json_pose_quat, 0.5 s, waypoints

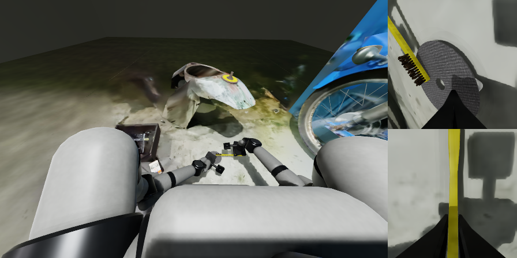R 474 -240 41, 1 8 -100, 100 -8 0, 11. L 445 -75 20, 50 -42 -75, -58 49 -66, 0. Base. Camera 69 60 739, 68 0 -73, 1 -100 1
{"right": {"position": [0.474, -0.240, 0.041], "rotation": [0.027, -0.735, -0.677, -0.031], "gripper": 0.011}, "left": {"position": [0.445, -0.075, 0.020], "rotation": [0.147, -0.394, 0.849, -0.318], "gripper": 0.000}, "base": [0.000, 0.000, 0.000]}

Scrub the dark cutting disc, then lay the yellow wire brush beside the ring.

{"right": {"position": [0.476, -0.215, 0.042], "rotation": [0.028, -0.736, -0.676, -0.034], "gripper": 0.000}, "left": {"position": [0.437, -0.062, 0.022], "rotation": [0.145, -0.398, 0.852, -0.308]}}
